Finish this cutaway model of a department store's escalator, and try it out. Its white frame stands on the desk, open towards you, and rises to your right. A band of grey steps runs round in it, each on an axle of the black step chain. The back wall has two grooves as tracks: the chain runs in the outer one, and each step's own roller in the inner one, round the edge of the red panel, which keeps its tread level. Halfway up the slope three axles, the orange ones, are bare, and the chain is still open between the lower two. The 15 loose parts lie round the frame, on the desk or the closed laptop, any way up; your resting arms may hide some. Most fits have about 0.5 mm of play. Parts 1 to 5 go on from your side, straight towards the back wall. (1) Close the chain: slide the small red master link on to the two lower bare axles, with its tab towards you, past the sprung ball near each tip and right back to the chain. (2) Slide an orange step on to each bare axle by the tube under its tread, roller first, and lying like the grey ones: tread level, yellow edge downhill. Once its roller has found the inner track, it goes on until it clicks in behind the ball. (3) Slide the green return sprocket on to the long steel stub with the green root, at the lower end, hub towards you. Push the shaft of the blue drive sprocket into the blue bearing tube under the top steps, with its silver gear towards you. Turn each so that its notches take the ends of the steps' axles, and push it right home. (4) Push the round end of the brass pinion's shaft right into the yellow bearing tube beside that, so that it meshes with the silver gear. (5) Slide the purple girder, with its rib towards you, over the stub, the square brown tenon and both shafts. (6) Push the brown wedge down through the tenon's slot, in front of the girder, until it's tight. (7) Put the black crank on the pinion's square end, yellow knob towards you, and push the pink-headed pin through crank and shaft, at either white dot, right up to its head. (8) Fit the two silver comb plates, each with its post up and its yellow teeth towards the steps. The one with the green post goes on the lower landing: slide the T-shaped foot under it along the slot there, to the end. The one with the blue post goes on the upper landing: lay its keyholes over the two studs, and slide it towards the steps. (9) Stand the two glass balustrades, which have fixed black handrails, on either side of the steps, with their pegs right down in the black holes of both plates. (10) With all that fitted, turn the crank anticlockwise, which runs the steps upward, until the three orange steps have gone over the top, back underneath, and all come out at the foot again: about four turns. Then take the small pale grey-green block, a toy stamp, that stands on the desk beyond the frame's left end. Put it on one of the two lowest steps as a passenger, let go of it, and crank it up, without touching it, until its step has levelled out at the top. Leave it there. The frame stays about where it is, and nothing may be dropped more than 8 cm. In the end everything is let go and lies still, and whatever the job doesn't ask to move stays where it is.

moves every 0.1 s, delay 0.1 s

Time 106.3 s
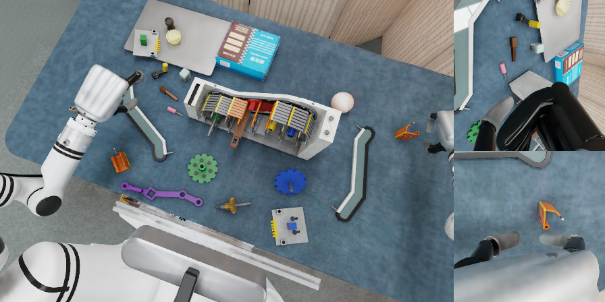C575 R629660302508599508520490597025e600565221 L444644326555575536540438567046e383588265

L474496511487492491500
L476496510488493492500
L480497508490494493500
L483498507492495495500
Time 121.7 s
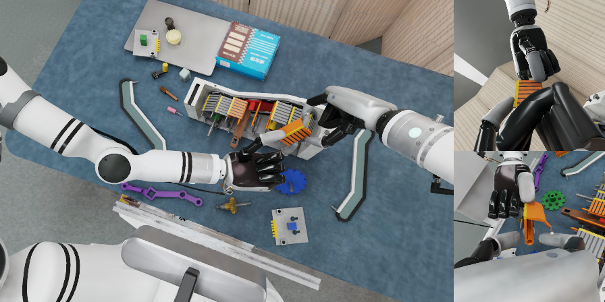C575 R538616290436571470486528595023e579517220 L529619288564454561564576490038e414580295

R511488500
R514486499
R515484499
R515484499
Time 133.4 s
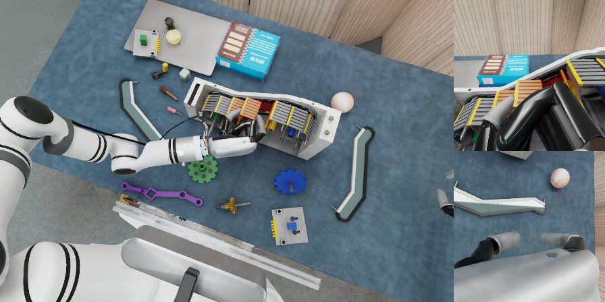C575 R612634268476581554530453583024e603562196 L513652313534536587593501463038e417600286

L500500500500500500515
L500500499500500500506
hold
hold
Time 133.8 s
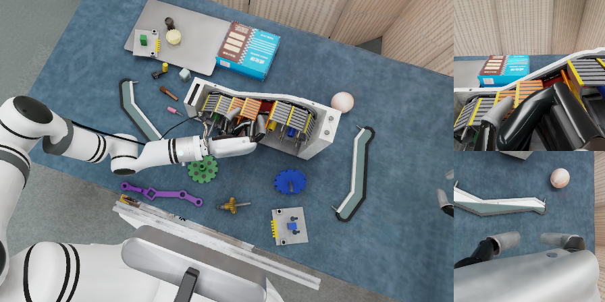C575 R612634268476581554530453583024e603562196 L513652313534535587593501463045e416600286

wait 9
L497497492
L493493484
L483494479497499500500
L475496478494497500500
L482498486495497500500
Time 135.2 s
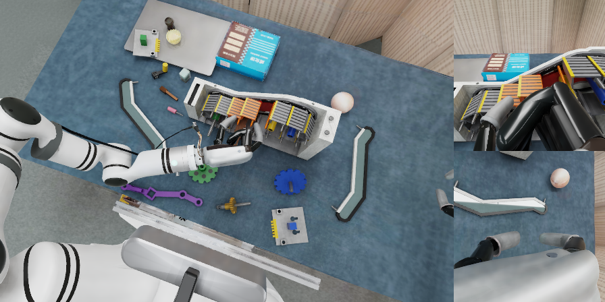C575 R612634268476581554530453583024e603562196 L508649304533538587594500465045e411599284

L479503494492495500500
L470508497489493500500
L473508498490494500500
L473507499490494500500
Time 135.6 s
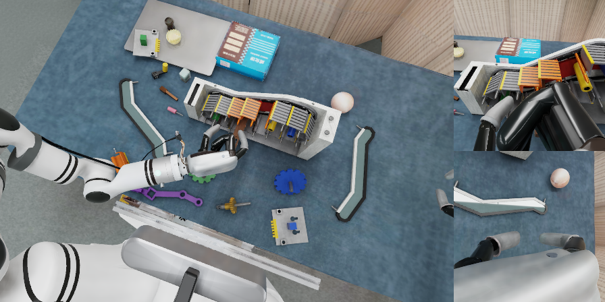C575 R612634268476581554530453583024e603562196 L499651302526549583596495472045e403597281

L468507498488492499500
L474507499491494500500
L474507499490494500500
L469508499488492500500
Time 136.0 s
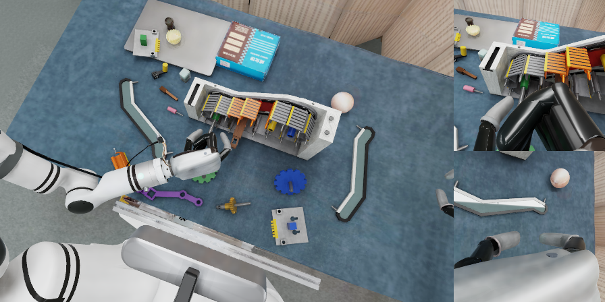C575 R612634268476581554530453583024e603562196 L488654300520561577598490482045e397595278

L474507499491493500500
L474507499490494500500
L468508498487493500500
L473507500491494500500
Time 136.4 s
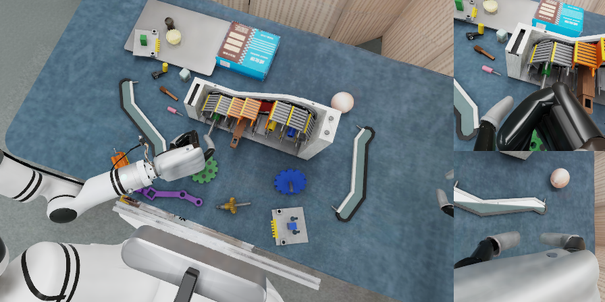C575 R612634268476581554530453583024e603562196 L476658299513573567599488494045e392592275

L474507499491494500500
L469509498488492500500
L474507499491493500500
L474506499491494500500
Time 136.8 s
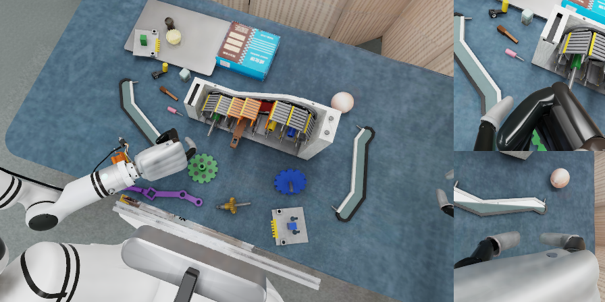C575 R612634268476581554530453583024e603562196 L465661298508582557599487505045e388588273

L469508499488493500500
L473506500491494501500
L474506499491494500500
L469508498488492500500
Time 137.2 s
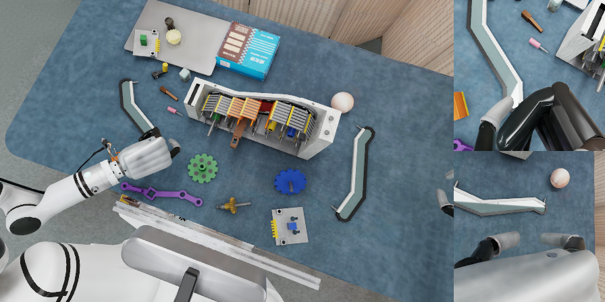C575 R612634268476581554530453583024e603562196 L455664296505590544598487516045e385584272

L473507500491494501500
L473506500491494500500
L468508499489493500500
L473507500492494501500
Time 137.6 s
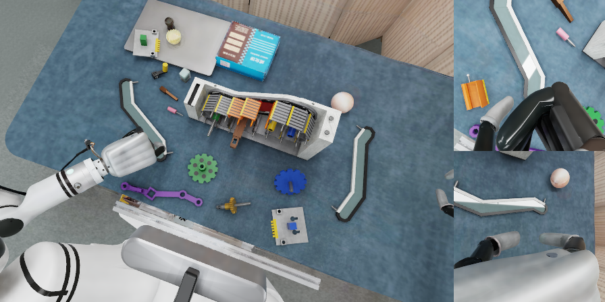C575 R612634268476581554530453583024e603562196 L443667295502596529595490528045e383580271

L475506500492494501500
L473507499490494500500
L472507501491495501500
L485503501496497501500
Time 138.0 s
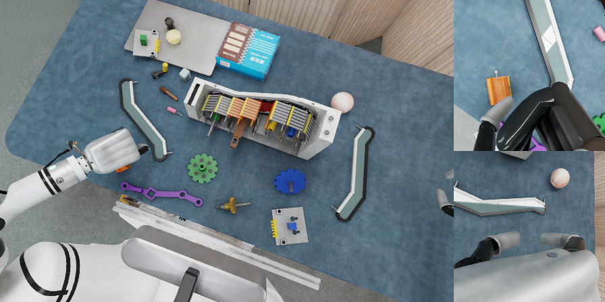C575 R612634268476581554530453583024e603562196 L433670294500599515593494537045e382576271

L488503501497498501500
L488504499495497500500
L486504501496497500500
L489503501497498500500
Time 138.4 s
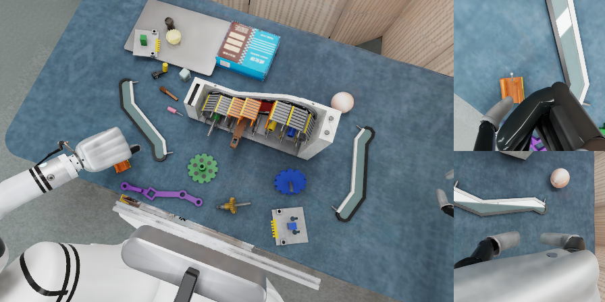C575 R612634268476581554530453583024e603562196 L428672293500600509591496541046e382574271

L491503501498499501500
L492502500498499500500
L492503500497498500500
L492502500497498500500
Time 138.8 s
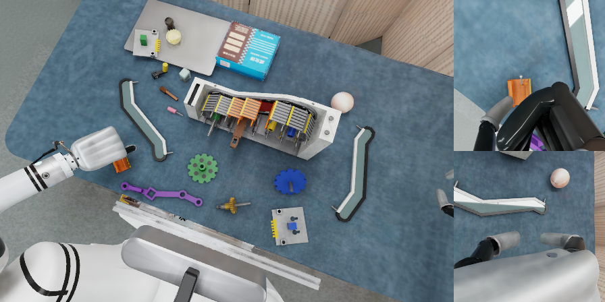C575 R612634268476581554530453583024e603562196 L426673293500600506590497543046e382574271

L493502500
L495501501
hold
hold
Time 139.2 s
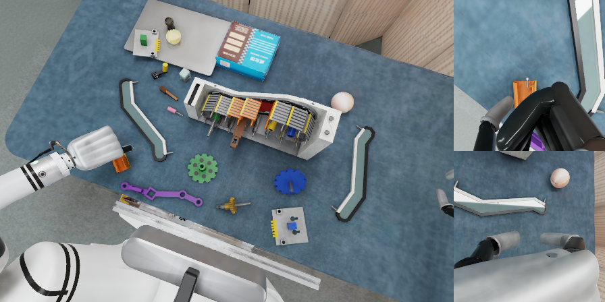C575 R612634268476581554530453583024e603562196 L423674293500600504590498544046e382574271

hold
L496509500498499500500
L493517500497499500500
L494516500497499501500
L498514499
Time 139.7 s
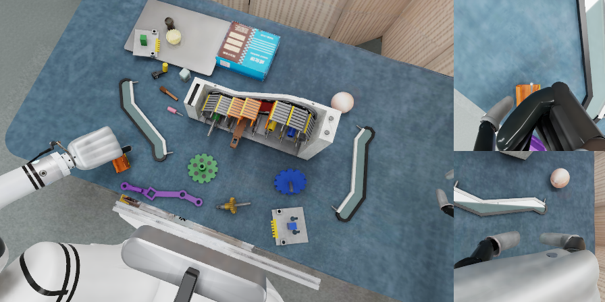C575 R612634268476581554530453583024e603562196 L421678293500600501589500546046e382577270

L500513500
L501511500
L501506501
L501506500
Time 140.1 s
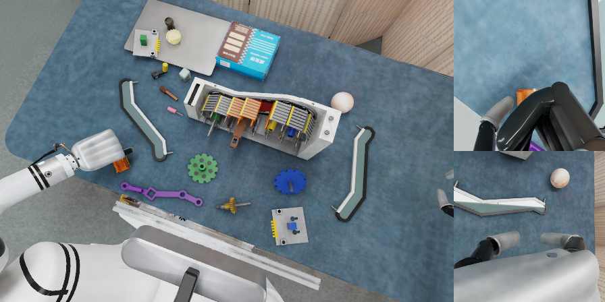C575 R612634268476581554530453583024e603562196 L421682293499600500589501545046e383580270

L500507500
L501507500
L501505501500500499496
L501503501
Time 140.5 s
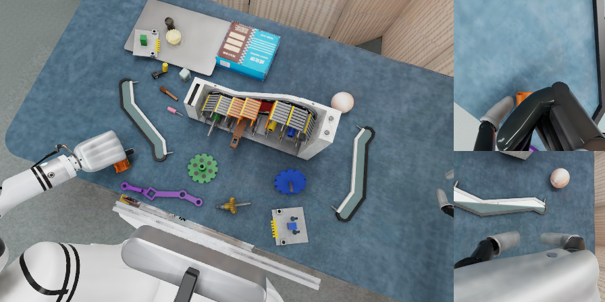C575 R612634268476581554530453583024e603562196 L421685293500600500589500546046e383582269

L501502501501500500493
L502502500500500500494
L501502500
L500502501
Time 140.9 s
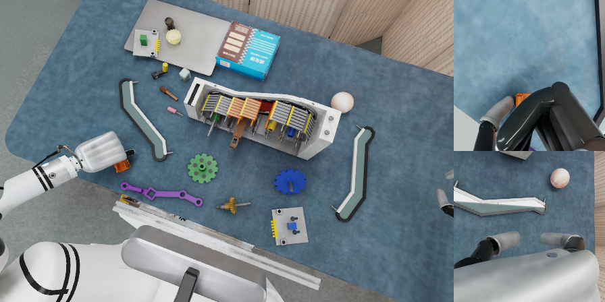C575 R612634268476581554530453583024e603562196 L421685293500600500589500546043e383583269

L501502501500500500460
L501501501500500500460
L501501501500500500468
L501501501500500500468
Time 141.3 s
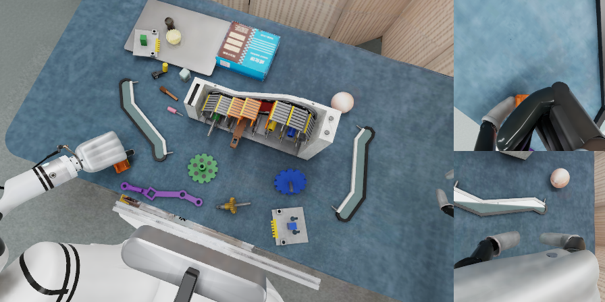C575 R612634268476581554530453583024e603562197 L421686293500600500589500546036e383583269

L501501500500500500468
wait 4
R493497507499498499492 L500490500
R486495514498496498492 L500480500
R479492521498493498500 L504473502503502501490
R475491524497492497500 L509471502505503502490
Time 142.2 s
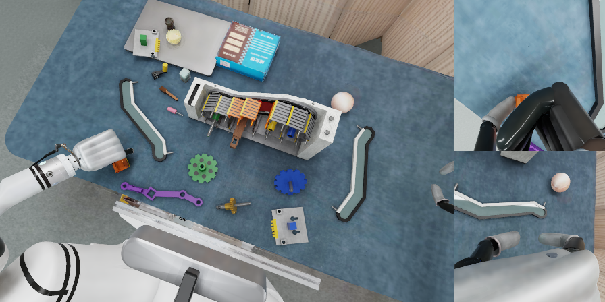C575 R607632273476582551524454585023e603559199 L422680293498600502589501545036e383578270

R477492522498493497500 L511474502504503501490
R476492521498493498500 L508484502506504503490
R474492521497492497500 L507491501509505505490
R473489523497492497500 L508493500509505504490
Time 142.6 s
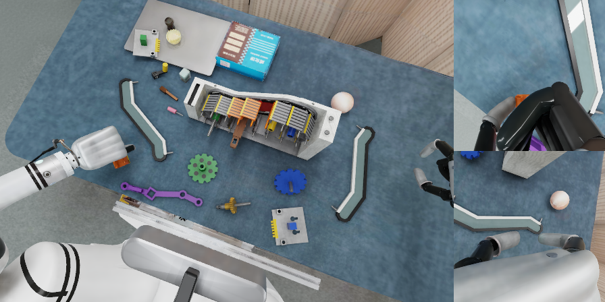C575 R596629281474585545512456589023e602554205 L426672294493599512592502539036e382573272

R484493515498495498500 L505495500505503502490
R482493513499495498500 L506495499505503502490
R475493514497493496500 L507494501509505504490
R467490518497491497500 L508494500509506504490
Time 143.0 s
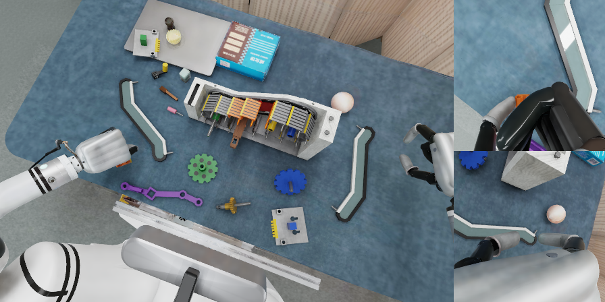C575 R586626287474588540502459591023e601549209 L428671295488597523594504533036e382573271

R480493511499495498500 L506496499505503502490
R480494509498495498500 L506496499506503502490
R474493511497493497500 L507495500509505503490
R467489514497491497500 L508494500509505503490
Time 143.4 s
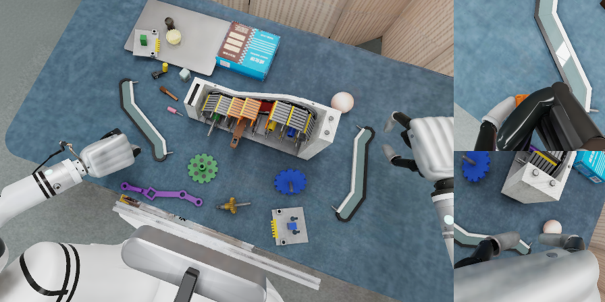C575 R578624291474590536494462592023e599545212 L429669295485593532596506528036e381574270

R480493509498495498500 L506495500506503502490
R479493508499495498500 L506495500506503502490
R472493509497493497500 L506494501509504503490
R464490511497491497500 L508494500509505503490
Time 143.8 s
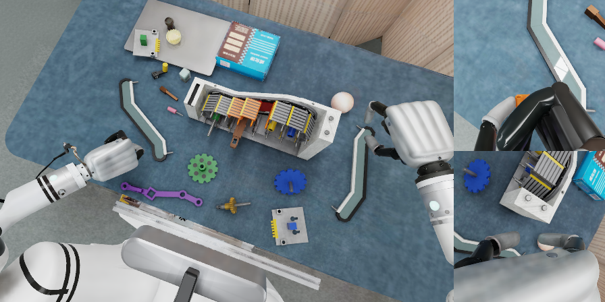C575 R565621295474592529482466592023e596540217 L432667295481587545597509522036e381576269

R479493507498495497500 L505496500506503502490
R479494506498495498500 L505496500506502502490
R472493507498493497500 L506495500509504503490
R464489509498491497500 L508494500510505503490
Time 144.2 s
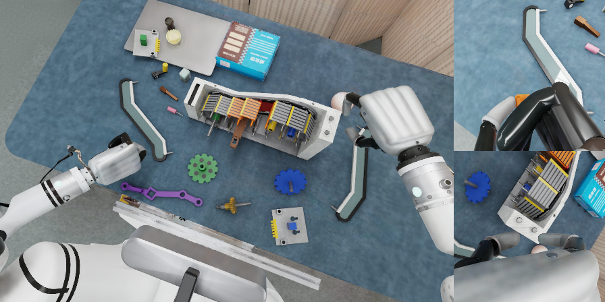C575 R554618297476594524472469591023e593535220 L434666295480581555598512518036e381579267

R478493506498495498500 L505496501506503502490
R478493505498495497500 L505496501506502502490
R471493505497493497500 L505494501509504504490
R463490507497491497500 L507495499510504504490
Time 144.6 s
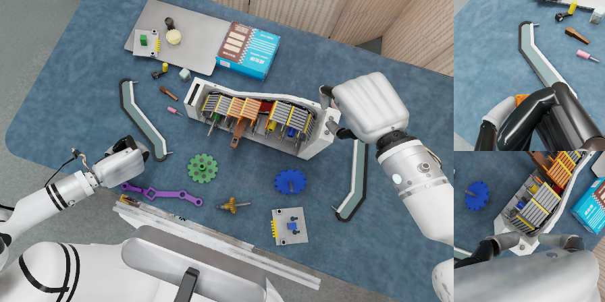C575 R543615299478596519463474589022e589531224 L436664296479573565598516514036e381581266

R478494505498495498500 L504496500506502502490
R477493503498495498500 L504497500506502502490
R471493503497493497500 L505495501509504504490
R463490504498491497500 L507494500510505504490
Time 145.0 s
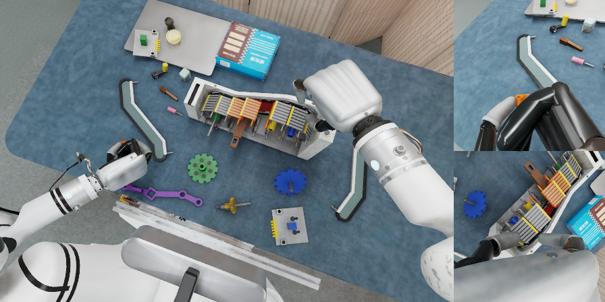C575 R532612301480597514454478586022e584526227 L438663296478563574597520511036e381583264

R477494503499494497500 L504496501507503502490
R477493501498495498500 L504497500507502502490
R471493501497494497500 L505494501510503503490
R464490502498491496500 L507494500510504503490
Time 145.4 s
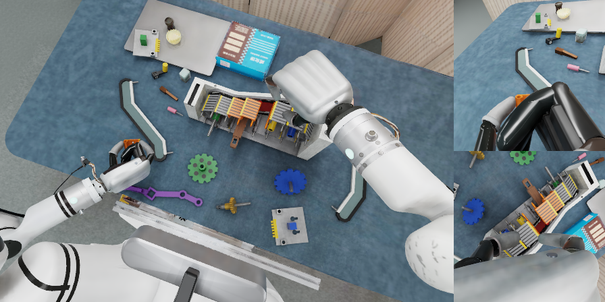C575 R521610301483598509446483582022e578522230 L440662296479553582596525509036e381586263

R477494501498494498500 L504496501506502502490
R477494499498495498500 L504496501506502502490
R471493498498494497500 L505495501510503504490
R463490497498492497500 L506495500511504504490
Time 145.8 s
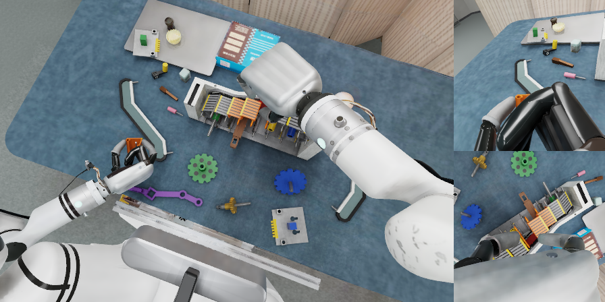C575 R510607300487599505438488577022e572518232 L442660297480541589595529508036e381588262

R477494498498495498500 L504496500506502502490
R477495496498495498500 L504495501507502502490
R471494494498494497500 L505494501510503503490
R464492492498493497500 L506495501511503504490
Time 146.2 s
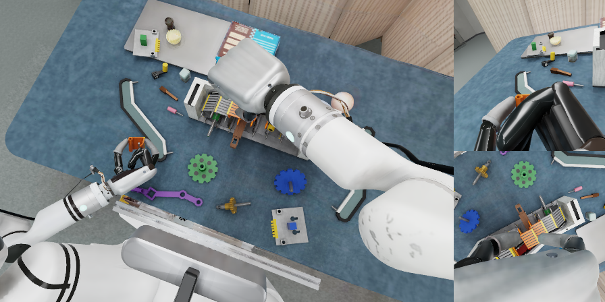C575 R498604298490599501431492572022e565514233 L444659297482529594594534508036e382591260

R478496494498496498500 L504496501507502502490
R478496494498495498500 L504496500507502502490
R472494494498494497500 L505494501510503504490
R466492493498493497500 L506494501511503503490
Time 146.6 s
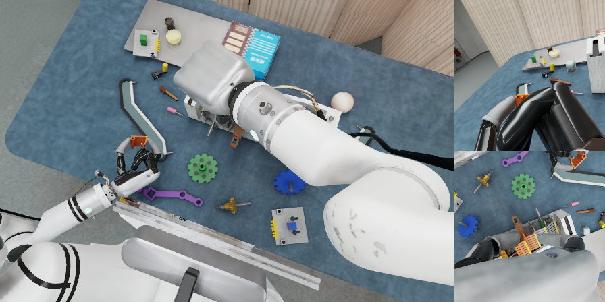C575 R488602295493600498426496567022e558511233 L446657298484516597592538509036e383594259

R481496495498496498500 L507493501513504504490
R495500498 L509492501516505506490
L509492501517504506490
L509492501517504505490
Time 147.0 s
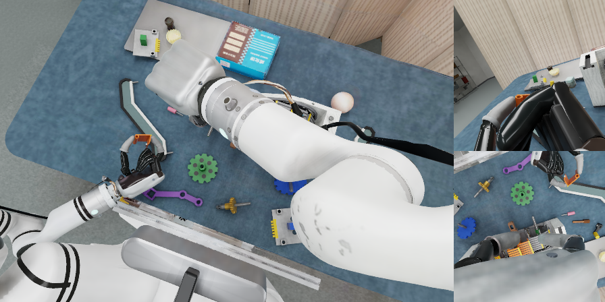C575 R483601294495600496423499564022e553510233 L449655298490493599588545512036e385597258

L509492501517504505490
L509491501518504506490
L509491501518503506490
L509492501517503505490
